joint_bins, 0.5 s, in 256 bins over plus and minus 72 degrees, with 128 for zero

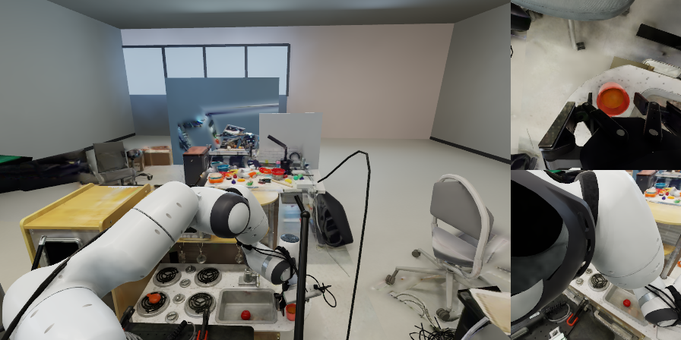R joints -31 63 -7 -91 10 157 -63, 523 -416 35, 2 -6 -100, -34 94 -7, 75. Camera -281 -329 884, 95 7 -30, 8 -100 0

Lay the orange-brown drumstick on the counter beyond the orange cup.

141 101 127 96 127 133 135 199
